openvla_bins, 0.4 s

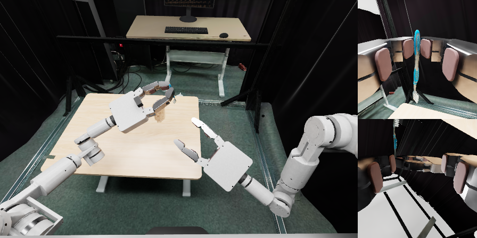R 30 52 736, -75 -60 28, -64 77 -6, 101. L -33 -140 758, 86 -51 5, 49 80 -34, 19. Base. Camera 791, 1 -67 -74

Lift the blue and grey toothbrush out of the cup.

139 63 184 117 132 169 255 128 128 128 128 128 128 48 128 128 128
